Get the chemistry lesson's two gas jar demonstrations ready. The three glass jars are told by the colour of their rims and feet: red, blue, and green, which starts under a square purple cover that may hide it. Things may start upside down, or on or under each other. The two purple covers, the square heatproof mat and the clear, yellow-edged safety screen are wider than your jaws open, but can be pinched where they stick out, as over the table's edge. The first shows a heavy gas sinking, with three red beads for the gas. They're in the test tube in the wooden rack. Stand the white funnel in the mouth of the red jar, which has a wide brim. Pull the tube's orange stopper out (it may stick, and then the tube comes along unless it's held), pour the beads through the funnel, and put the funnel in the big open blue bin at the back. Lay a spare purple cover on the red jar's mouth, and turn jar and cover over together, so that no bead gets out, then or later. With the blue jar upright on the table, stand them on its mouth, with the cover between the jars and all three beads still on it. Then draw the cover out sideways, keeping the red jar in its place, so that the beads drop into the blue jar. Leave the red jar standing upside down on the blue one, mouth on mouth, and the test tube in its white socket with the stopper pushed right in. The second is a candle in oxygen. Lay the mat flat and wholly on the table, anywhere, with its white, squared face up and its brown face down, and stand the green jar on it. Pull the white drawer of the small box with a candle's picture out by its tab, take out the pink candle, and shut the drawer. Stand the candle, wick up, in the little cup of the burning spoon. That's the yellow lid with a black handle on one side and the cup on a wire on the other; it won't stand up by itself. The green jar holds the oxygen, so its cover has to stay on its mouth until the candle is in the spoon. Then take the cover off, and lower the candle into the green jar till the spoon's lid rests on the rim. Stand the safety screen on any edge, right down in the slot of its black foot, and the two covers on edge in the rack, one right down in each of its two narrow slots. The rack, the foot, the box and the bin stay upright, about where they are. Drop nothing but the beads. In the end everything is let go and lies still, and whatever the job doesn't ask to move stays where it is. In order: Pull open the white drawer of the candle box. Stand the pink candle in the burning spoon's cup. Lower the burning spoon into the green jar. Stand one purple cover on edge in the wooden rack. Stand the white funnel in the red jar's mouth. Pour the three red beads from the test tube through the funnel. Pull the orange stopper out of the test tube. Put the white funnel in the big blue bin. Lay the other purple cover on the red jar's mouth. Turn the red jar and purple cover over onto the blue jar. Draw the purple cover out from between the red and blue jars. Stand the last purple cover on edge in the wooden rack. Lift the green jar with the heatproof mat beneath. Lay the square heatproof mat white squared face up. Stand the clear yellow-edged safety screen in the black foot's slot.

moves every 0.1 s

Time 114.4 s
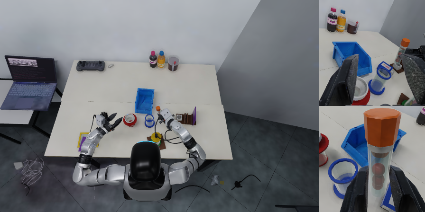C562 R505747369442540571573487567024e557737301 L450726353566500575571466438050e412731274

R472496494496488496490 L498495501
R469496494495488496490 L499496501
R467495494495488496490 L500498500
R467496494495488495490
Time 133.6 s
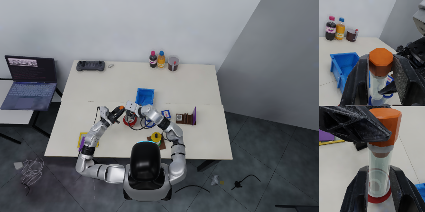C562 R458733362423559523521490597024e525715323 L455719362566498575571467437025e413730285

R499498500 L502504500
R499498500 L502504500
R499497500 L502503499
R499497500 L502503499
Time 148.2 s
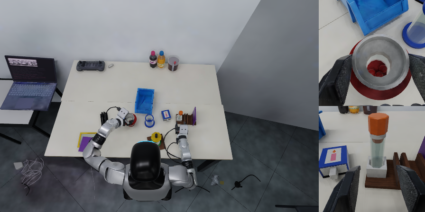C562 R542768362497522598600500503045e548755271 L459762366547565559578500438063e419728300

L502502499500501500460
L502502499500501501460
L502501499499501500460
L502501499
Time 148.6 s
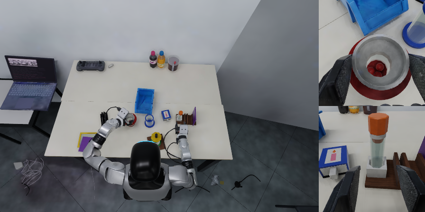C562 R542768362497522598600500503045e548755271 L459762366547566559578500437063e419728300

L502501499
hold
hold
hold
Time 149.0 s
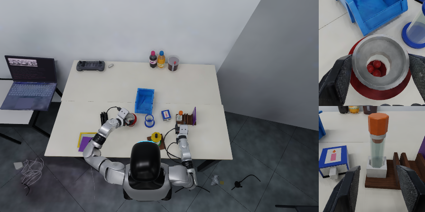C562 R542768362497522598600500503045e548755271 L460762366548566559578500437063e419728300

hold
hold
hold
hold
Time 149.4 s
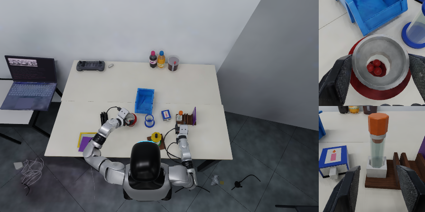C562 R542768362497522598600500503045e548755271 L460762366548566558578500437063e419728300

hold
hold
hold
hold
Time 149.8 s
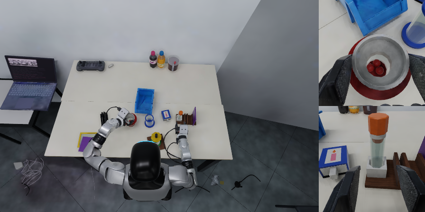C562 R542768362497522598600500503045e548755271 L460762366548566558578500437063e419728300

hold
hold
hold
hold
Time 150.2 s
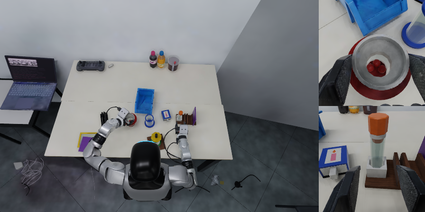C562 R542768362497522598600500503045e548755271 L460762366548566558578500437063e419728300

hold
hold
hold
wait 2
L500493500
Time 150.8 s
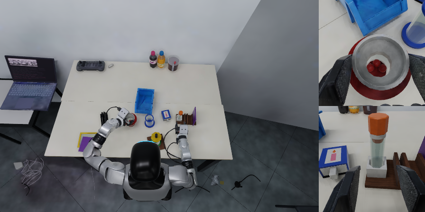C562 R542768362497522598600500503045e548755271 L460762366548566558578500437063e419728301

L500485500
L504475505501496500490
L508466511503493500490
L517464521503486499490
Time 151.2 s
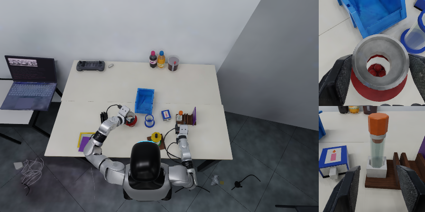C562 R543768362497522598600500503045e548755271 L462756368543567560581500441063e422726304

L523467526502481499490
L526479529500478498490
L521489530500476499490
L512495521501483499490
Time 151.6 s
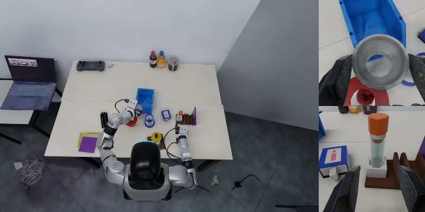C562 R543768362497522598600500503045e548755271 L473750377530567568592500461063e435728314

L510503521501483500490
L512509524503482500490
L518510523503484499490
L511513526503485501490
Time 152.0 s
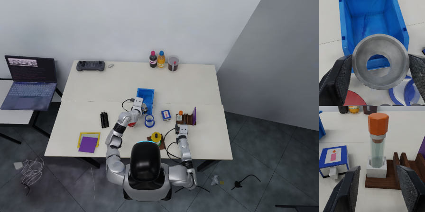C562 R543768362497522598600500503045e548755271 L479755383517567572598499478063e445731317

L509515529503486501490
L508511524503490501490
L501511523503494501490
L498508523504497501490
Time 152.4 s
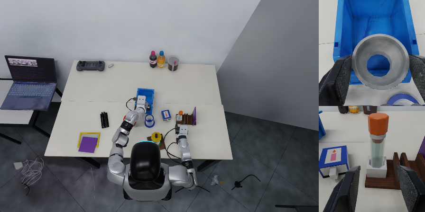C562 R543768362497522598600500503045e548755271 L481762390509567573599499489063e454729320

L501507521504499501490
L500507516504500502490
L499507512503500502490
L499505510504500502490
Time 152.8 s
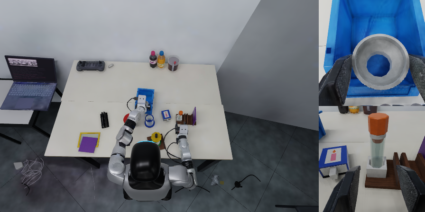C562 R543768362497522598600500503045e548755271 L481767394509568573599498490063e459726321

L500500509504501502490
L499498508504501502490
L500497508504501502490
L501499507504501502490
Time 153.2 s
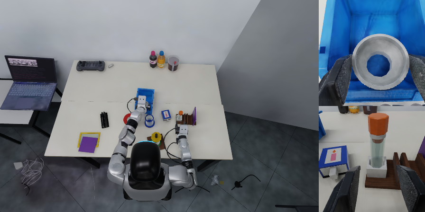C562 R543768362497522598600500503045e548755271 L481770395509568573599498490063e463724321

L500499507504501502490
L498498507504501503490
L499494507504501503490
L500491508504501502490
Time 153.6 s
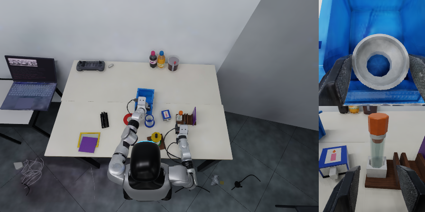C562 R543768362497522598600500503045e548755271 L481773395508567573600498490063e466723321

L501489508504501502490
L502489508504501502490
L502489507504501502490
L502490507504501502490
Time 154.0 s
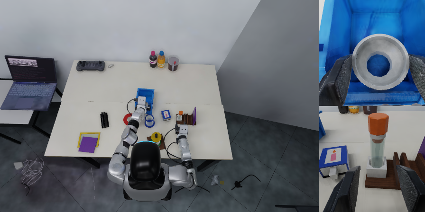C562 R543768362497522598600500503045e548755271 L481772395508566574600498490063e466723321

L502492506503501502490
L502494504
L502496503
L502498502
